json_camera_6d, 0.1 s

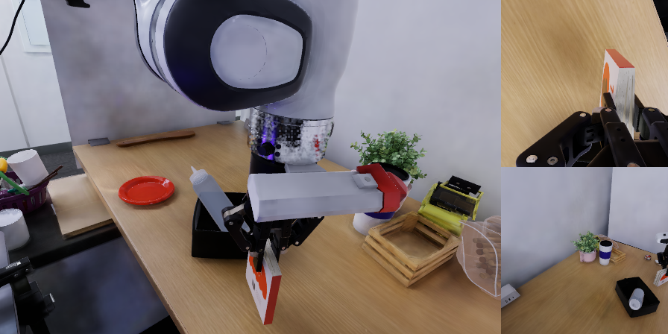R 22 131 372, -10 89 44, -97 2 -26, 20. Camera 399, 9 -89 -45
{"arm": {"position": [0.022, 0.131, 0.372], "rotation": [0.238, 0.448, -0.862, -0.966, 0.018, -0.258], "gripper": 0.020}}

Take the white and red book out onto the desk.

{"arm": {"position": [0.028, 0.149, 0.384], "rotation": [0.247, 0.464, -0.850, -0.964, 0.028, -0.265], "gripper": 0.000}}
